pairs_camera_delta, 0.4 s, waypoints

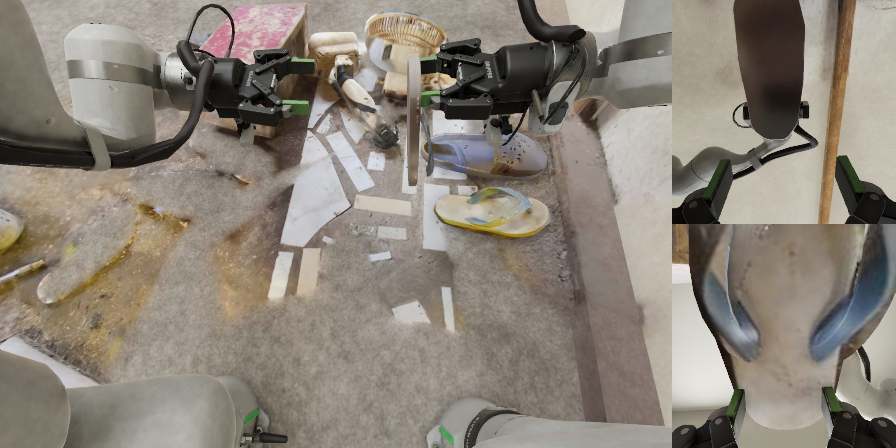R 119 -211 490, -98 1 19, -8 89 -46, 67. L -36 -219 524, 100 5 -4, 6 -88 47, 91. Camera 700, -4 -44 -90

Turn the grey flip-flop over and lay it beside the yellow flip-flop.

R: position x=+37 y=+42 z=+5 rotation rx=-2.9 ry=+16.0 rz=-6.7 grip=-39 | L: position x=-27 y=-3 z=+0 rotation rx=-0.2 ry=+1.9 rz=+0.1
